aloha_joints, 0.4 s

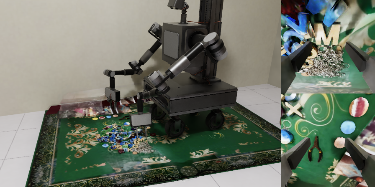R joints 127 -73 -122 -75 32 99 5, 460 -283 113, 0 0 -100, 35 -94 0, 54. L joints -141 -93 19 71 126 77 7, 355 122 40, 2 20 -98, -99 11 0, 53. Camera 904 1614 945, -32 -88 -34, -94 34 0
[-2.466, -1.628, 0.331, 1.240, 2.204, 1.350, 0.125, 0.64, 2.210, -1.270, -2.137, -1.305, 0.551, 1.728, 0.084, 0.66]

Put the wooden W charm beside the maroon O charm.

[-2.452, -1.644, 0.340, 1.199, 2.210, 1.327, 0.158, 0.65, 2.200, -1.266, -2.136, -1.314, 0.547, 1.722, 0.092, 0.66]
